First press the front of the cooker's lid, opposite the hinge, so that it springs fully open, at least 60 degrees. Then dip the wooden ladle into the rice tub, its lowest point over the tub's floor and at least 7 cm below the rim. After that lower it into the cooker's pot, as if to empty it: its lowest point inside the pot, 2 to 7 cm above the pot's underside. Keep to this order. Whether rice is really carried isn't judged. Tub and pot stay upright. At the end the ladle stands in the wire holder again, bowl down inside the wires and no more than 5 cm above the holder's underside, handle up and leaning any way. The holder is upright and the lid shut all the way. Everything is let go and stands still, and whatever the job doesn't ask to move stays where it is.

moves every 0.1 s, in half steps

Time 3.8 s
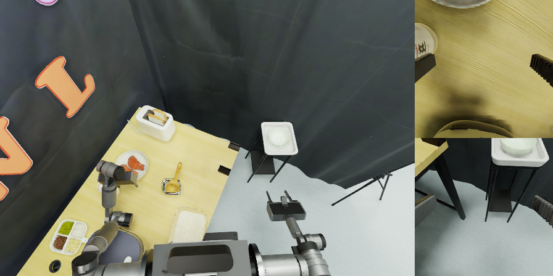C562 R590786315498562578600498504092e611766192 L389787321502600500600498506092e387761278

L500486500498500500500
R498504498 L498474500494498500500
R498504498 L502444504488500499484
L504416506484500501484
L504406506484500501479
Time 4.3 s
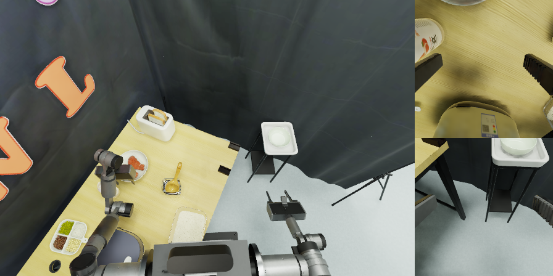C562 R590786316498562579600498504092e611766192 L390773322502599489600499505075e386750288

L502404504484500499484e417400547
L489406479484500499478
L482410461486496501483
L470424432488496501479
L461438408490494499484e396446466
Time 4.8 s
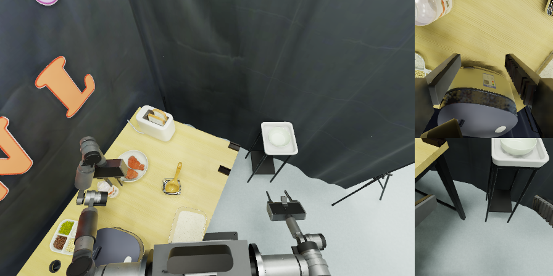C562 R590786316498562579600498504092e611766192 L387750310502597475600500508041e365728293

Re500500500 L475470445496496500483e427464472
Re500500500 L491494487500498500488e463480484
Re500500500 L498500500500498498494e475484489
L479488451500496498500
Re500500500 L479490449e446482463
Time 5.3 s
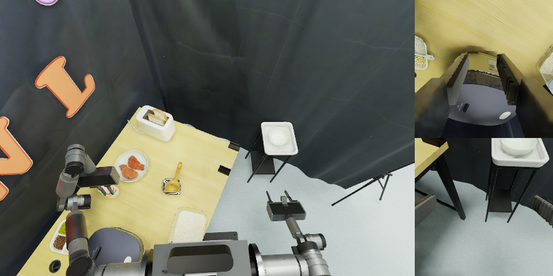C562 R590786316498562579600498504092e611766192 L383746301503597474600499510027e350721285

L472488434498494500500e429468446
L458482399498490500491
L450482385498490500491
L450482383500490500487e407444375
L450482383500490502490e412432355
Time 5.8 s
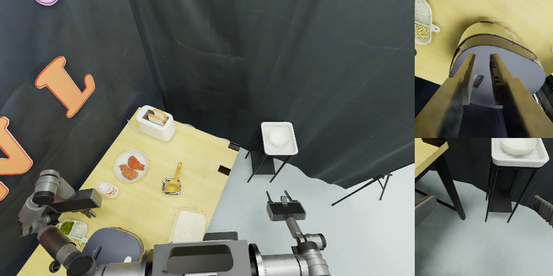C562 R590786316498562579600498504092e611766192 L372742273506596473599499516012e329711261

L458484397498490502493
L463488410498492500500
L473492438500494502494
L484496461498494504500
L493498484
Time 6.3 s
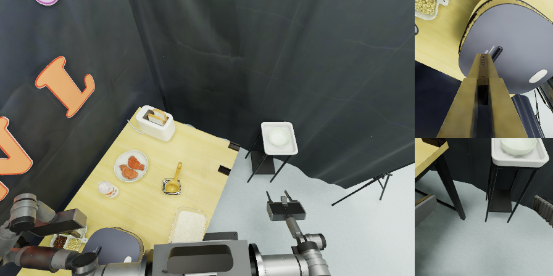C562 R590786316498562579600498504092e611766192 L365739256507596473598499521000e320702237

L498500496
hold
hold
L500500498e500500496
L502498492498496500500e499490488
L507498486494494498500e497476478
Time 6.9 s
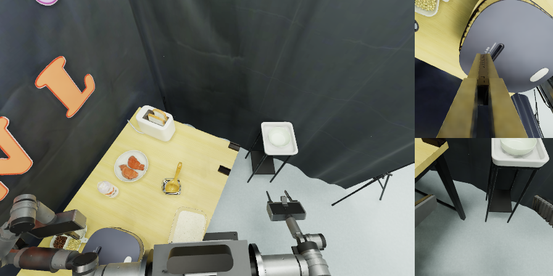C562 R590786316498562579600498504092e611766192 L365739254507596472597499523000e320700235

L513496483492492500500e500462472
L517496481490492501500e502446472
L519494483490494501500e506432472
L525494485488494503500e513418483
L531496490486498505500e522408499
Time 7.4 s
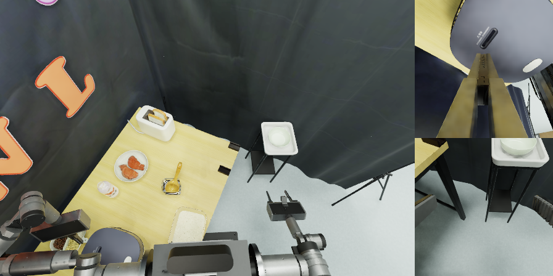C562 R590786316498562579600498504092e611766192 L371738251509593464596502529000e322683230

L536498494486502507500e531404520
L544504496486506507500e540406540
L550512497484512505500e549412561
L556522495482518503500e558424581
L563530491480522501500e565440598
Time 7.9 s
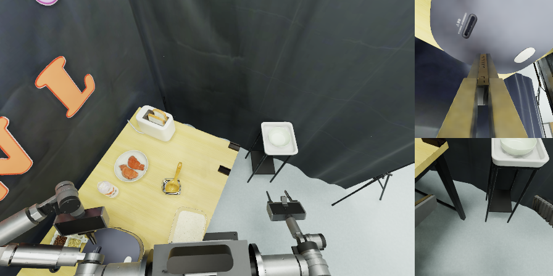C562 R590786316498562579600498504092e611766192 L385741250501587451598509518000e334661244

L565534484478524499500e570460608
L568538474476524497500e572478610
L566538466476524495500e572494606
L562534459478524493500e567510596
L556528457480520491500e560518581
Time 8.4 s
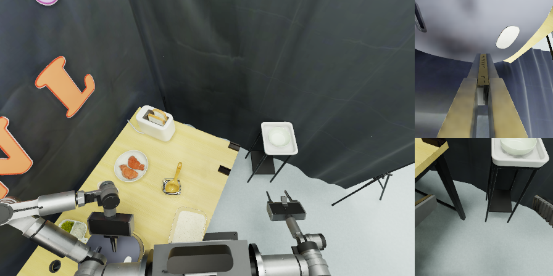C562 R590786316498562579600498504092e611766192 L402750243492576435600505494000e352657270

L546522461482516491500e548520565
L532516468486512493500e537520546
L519508479492508496500e521512527
L507502490e507506510
hold
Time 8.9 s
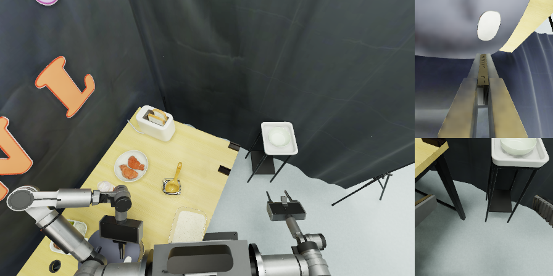C562 R590786316498562579600498504092e611766192 L408753237491571430599500486000e359660279

hold
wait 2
L502512492
L503524486
L501542478
L502556470e500550532
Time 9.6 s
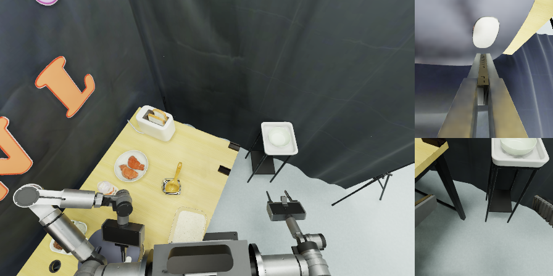C562 R590786316498562579600498504092e611766192 L409760234491571430599500486000e360663282

L501550476e496552530
L503538482
L501524490
L500512498
L500508500
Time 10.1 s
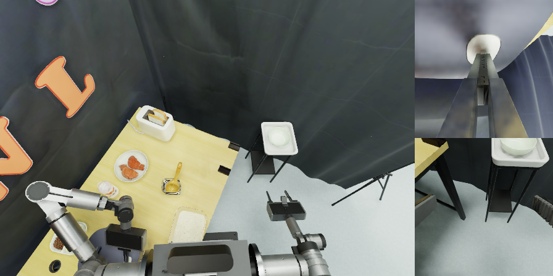C562 R590786316498562579600498504092e611766192 L409767231491571430599499486000e361671287

L500506500
hold
Le494512502
Le494512502
hold
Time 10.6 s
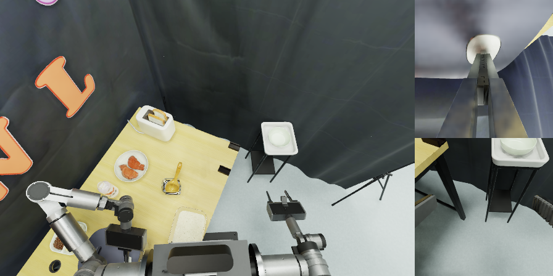C562 R590786316498562579600498504092e611766192 L410768231491571430599500487000e360672287

hold
L500492502
L502480504
L515466523506504500500
L526460542514510503500
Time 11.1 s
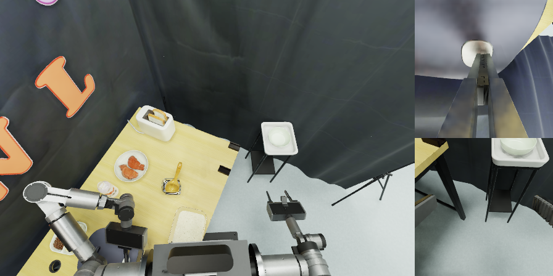C562 R590786316498562579600498504092e611766192 L411762234488573432599501484000e363668286

L542470568526518503500
L557480591534524504500e587454513
L559482595536526504526e592462511
L559480593536528504526
L551482583530524504540
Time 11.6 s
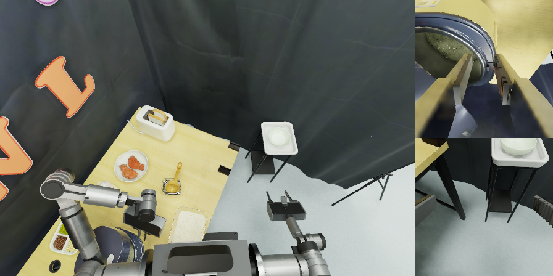C562 R590786316498562579600498504092e611766192 L427757258474589462593512464028e385655287

L542484570524522501538
L527490548518516501536
L517494527510508501523
L507496512504504500510e506506504
Le498508506
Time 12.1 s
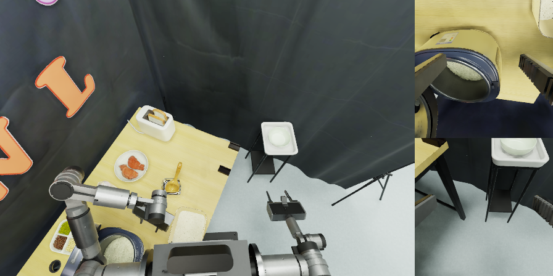C562 R590786316498562579600498504092e611766192 L432754267470592475589517457071e393651286

hold
hold
hold
L506502504500498500500e506500500
L523508521502494500500e520500501
L541514546504490498500e538500504
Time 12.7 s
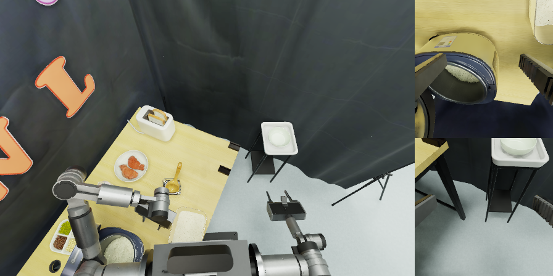C562 R590786316498562579600498504092e611766192 L435755271472593475590517460071e397652286

L554522571506486498500e554502503
L559528595510482499500e568504502
L557530619516482499500e574506500
L552528637522484499500e580510496
L544522649528488502500e580514494
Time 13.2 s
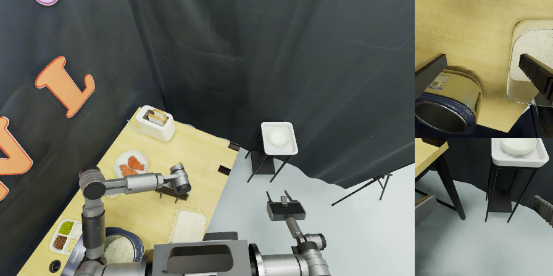C562 R590786316498562579600498504092e611766192 L450762303476596486595520477071e415653286

L534512650530490502500e577518492
L526502642530494502500e567518492
L519492623528498502500e555516491
L513488593522500503500e540512492
L509492553514500503500e524508495
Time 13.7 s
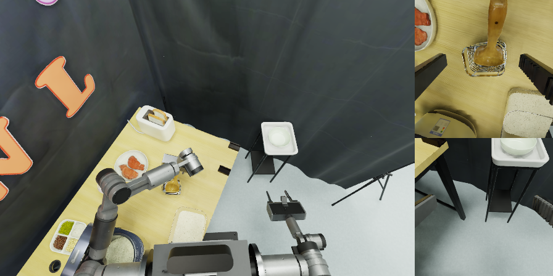C562 R590786316498562579600498504092e611766192 L456761336475596509596526487071e430658285

L503498516e508502496
hold
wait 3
L502510506496500500495
L503520512494500500495
L505540522490502501487
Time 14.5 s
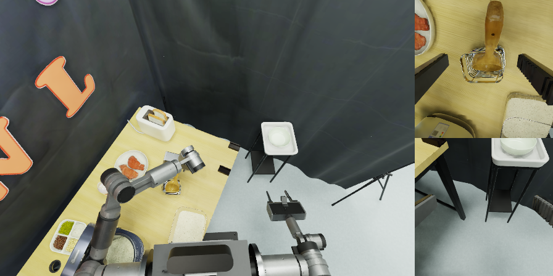C562 R590786316498562579600498504092e611766192 L457764339475596508595526486064e432663287

L506554532486504501489
L503560524486502501486
L501558518488500501490
L495552510492500500491
L492548500496500500494
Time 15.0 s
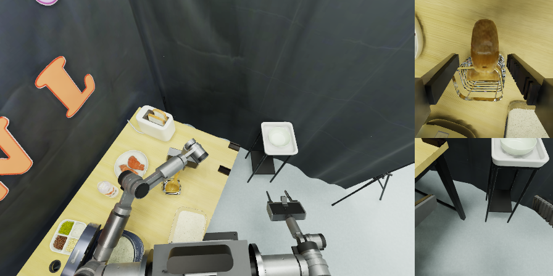C562 R590786316498562579600498504092e611766192 L457778345474597499595525482046e436683294

L492534500498500500494
L494526500
L496514500
hold
hold
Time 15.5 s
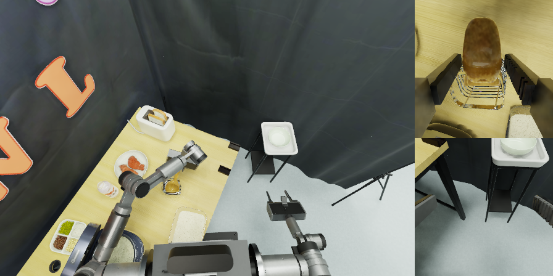C562 R590786316498562579600498504092e611766192 L456783344474597498595525481042e436685295

hold
L500500500502500500460
L500500500500500500460
L500498502500500500470
L500502498500500502478
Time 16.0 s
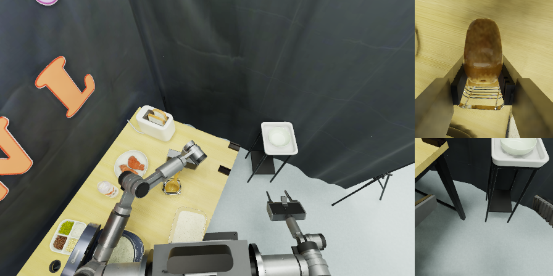C562 R590786316498562579600498504092e611766192 L456783345474597499595525481023e435684295

L500500498500500502478
L500500500500500500478
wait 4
L496494496506498496490
L494488492512496495490
L490478493516494493490
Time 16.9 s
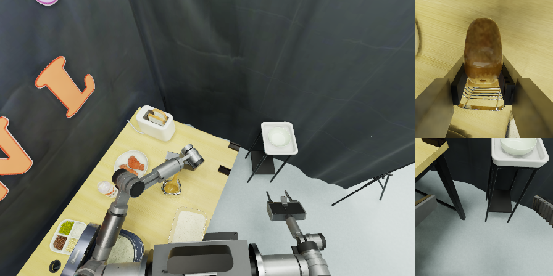C562 R590786316498562579600498504092e611766192 L455782343476597504596525485023e433676293

L489474489521494491490
L489472489523494491490
L489472489521496491490
L490456491517496491490
L492440494514496493490
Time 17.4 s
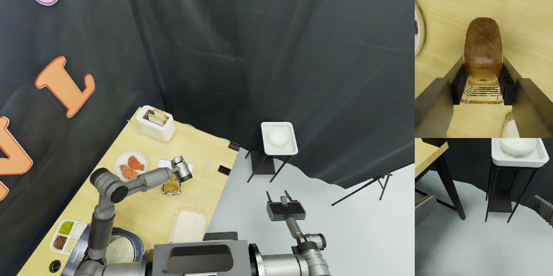C562 R590786316498562579600498504092e611766192 L452773340483597519598518494023e427655284

L496426496508498496490
L498414500
L500412500
L500414500
L507414488
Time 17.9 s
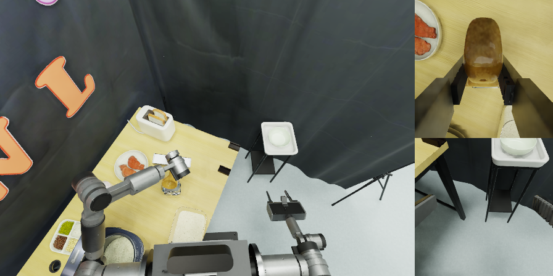C562 R590786316498562579600498504092e611766192 L452751339484596522598517495023e421645277

L513414475498500500490
L531446442492502500490
L549478411488504497490e495488486
L556496399486504497490e496496494
L558506397486504497490
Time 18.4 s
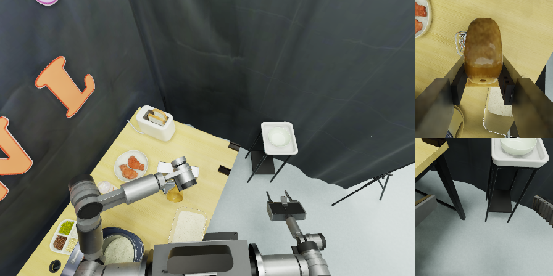C562 R590786316498562579600498504092e611766192 L464741318487598513599514491023e420640272

L558510395486504497490
L558508395484504497490e510508505
L549508409486504497490e505514516
L542508424490504497490
L529504448494502500490
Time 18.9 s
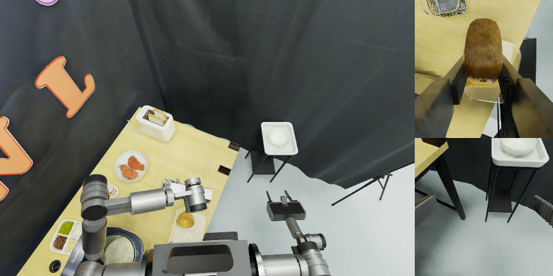C562 R590786316498562579600498504092e611766192 L477743294490599502599510487023e423641272

L516502469496502500490e499516520
L507502486e491516524
L502502496
hold
hold
L500512500
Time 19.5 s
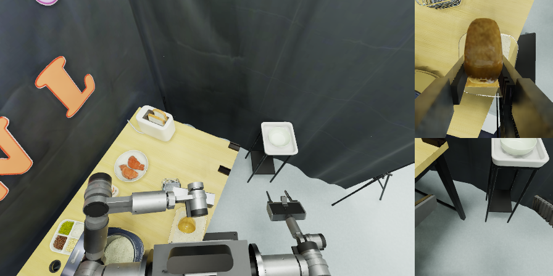C562 R590786316498562579600498504092e611766192 L479744291490599500598510486023e424644274

L500526502
L500558502498500500490
L500584502e512542537
L500596500496500500490e518548539
L502602500
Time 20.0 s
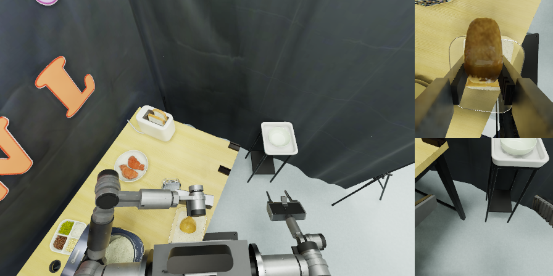C562 R590786316498562579600498504092e611766192 L479763292490600499599509486023e427651280

L500586500
L500570498
L498552492494498502490
L497540484486498503490
L495528482484498503490
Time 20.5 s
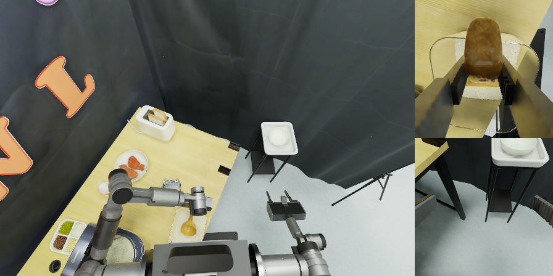C562 R590786316498562579600498504092e611766192 L478779290489599492599510486023e431660286

L495520478482498503490
L497496484482498503490
L499474488482498503490
L500436500484498501490
L499406510488498501490
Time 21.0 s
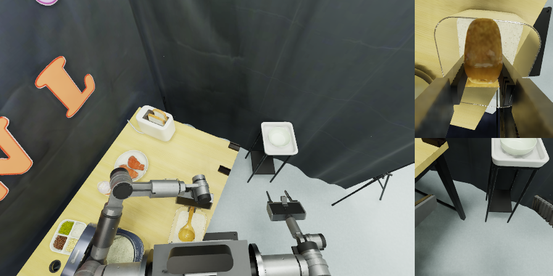C562 R590786316498562579600498504092e611766192 L477771288486596476598511486023e428665290

L499394514488498501490
L497392512488500501490e482502507
L468404498488502505490e465498510
L439416485488504507490
L412452469491508510490
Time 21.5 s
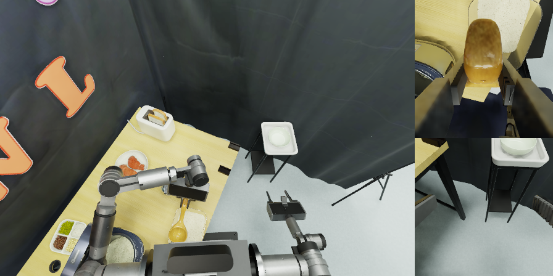C562 R590786316498562579600498504092e611766192 L468745287482592466598513483023e419661290

L390486456495510512490
L384498453495510510490e407490509
L384500453497510510490e407500509
L385502451497510510490
L385502451495510510490
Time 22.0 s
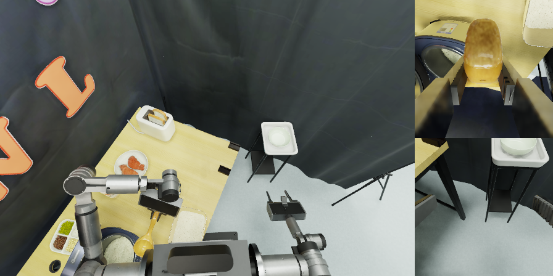C562 R590786316498562579600498504092e611766192 L436745273468588465593523472023e396657290

L386502454495510512490
L384504453497510512490
L393516452502510508490
L403526452504510506490
L444552465510510499490
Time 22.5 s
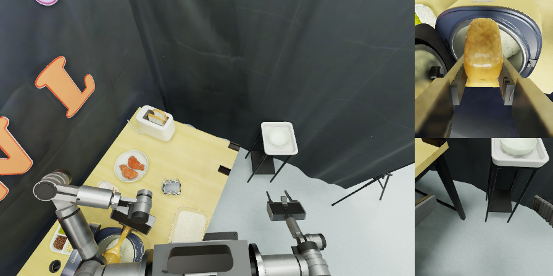C562 R590786316498562579600498504092e611766192 L408750260458585469588530464023e379657287

L481574477518508493490
L493578480521508491490
L497576482519508491490
L501554488512506495490
L500534492508506496490
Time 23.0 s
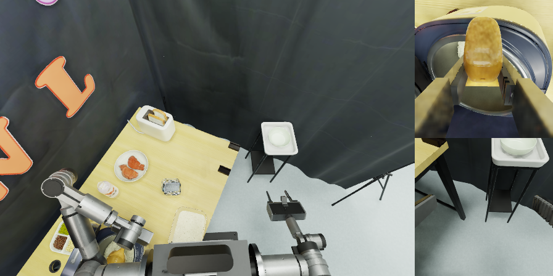C562 R590786316498562579600498504092e611766192 L407768256463592486588530463023e382659289

L500518496504504498490
L500504498e498512508
Le494512506
hold
hold
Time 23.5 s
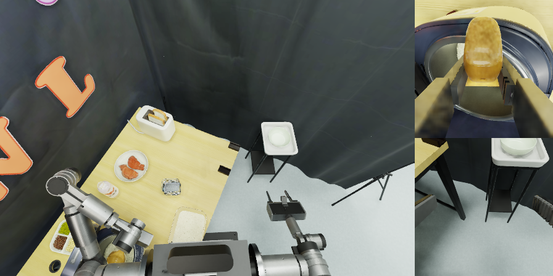C562 R590786316498562579600498504092e611766192 L406769255462592487587531462023e382661291

hold
L500486504498498502490
L500472506494496504490
L499444512486494505490
L499420518479492509490
L506412530481490509490
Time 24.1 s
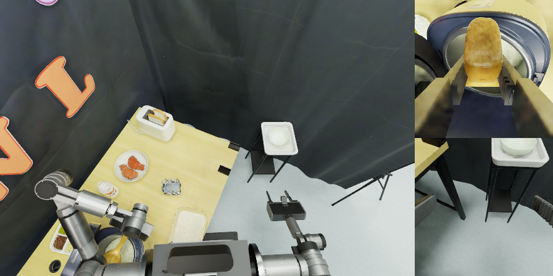C562 R590786316498562579600498504092e611766192 L407755259458587475587531463023e378658287

L514410541484490507490
L536438572502490498490
L555466599519492491490
L560476608523494489490
L562482608525492489490
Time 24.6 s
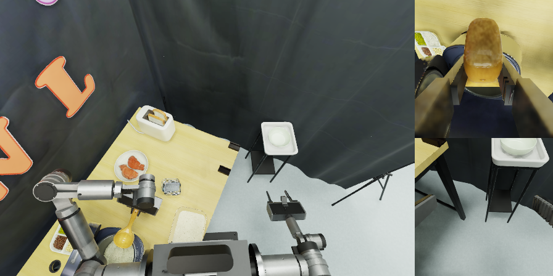C562 R590786316498562579600498504092e611766192 L419742283466592480592528473023e381655286

L562482610527492489490
L562482610527494489490
L562482608527494489490
L564482608527494489490
L564482610527494489490
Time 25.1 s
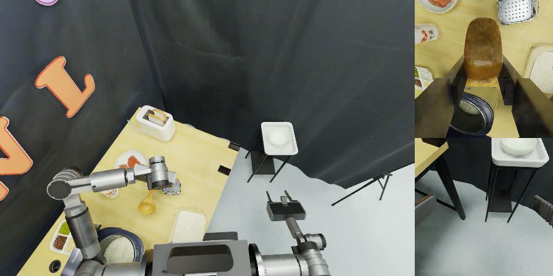C562 R590786316498562579600498504092e611766192 L437737313476597502596524486023e392653287

L564482610525494487490
L562490608525494487490e550498501
L560496606525494489490e554500503
L540530570516496495490
L522566535508498496490
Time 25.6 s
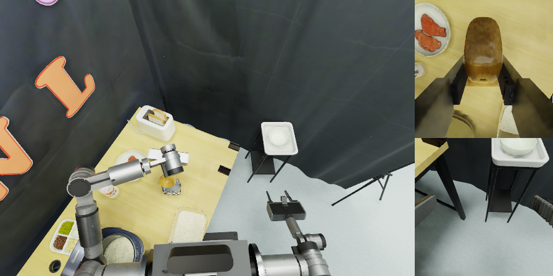C562 R590786316498562579600498504092e611766192 L451739338484597521598517495023e402655289

L509558515
L502538502
L500518500
L500504500
hold
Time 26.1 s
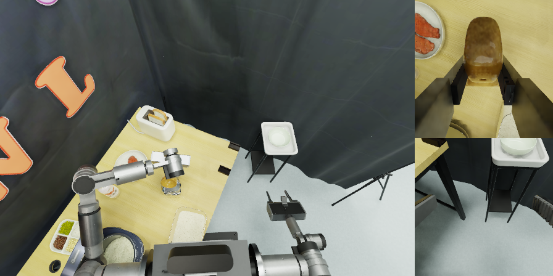C562 R590786316498562579600498504092e611766192 L452746339485596521599517495023e403658291

hold
L500514500
L500526500
L500544500
L500558500
L500564500
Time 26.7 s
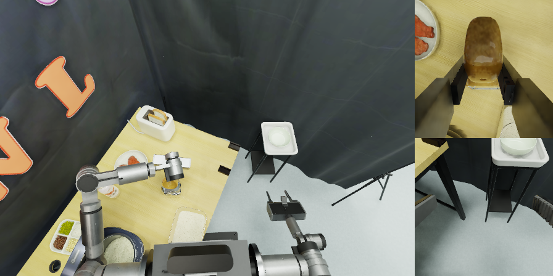C562 R590786316498562579600498504092e611766192 L452757339485596522599516496023e403662294

L500564500
L500564500
L500566500
L502560502496502504490
L506554506492502506490
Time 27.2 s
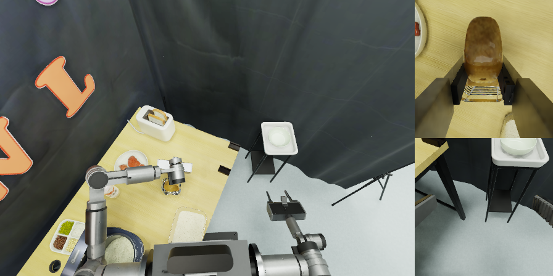C562 R590786316498562579600498504092e611766192 L452774340484597520598518494023e407671298

L510542509486504507490
L511528511479508509490
L514526509477506509490
L514526509479506511490
L512522507483506509490
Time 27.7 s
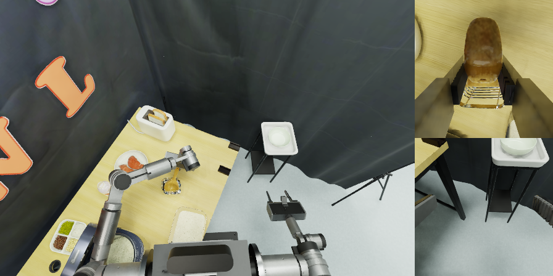C562 R590786316498562579600498504092e611766192 L455781344476597505596525484023e420685300

L510518505486504505490
L506510500492502504528
L502504496498500502528
L500500498500500500522
L500500500500500500508
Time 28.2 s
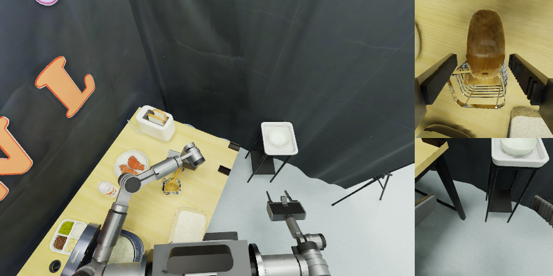C562 R590786316498562579600498504092e611766192 L456783344474596500595526482050e427691299

hold
hold
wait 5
L504488500
L506478500
L512452499
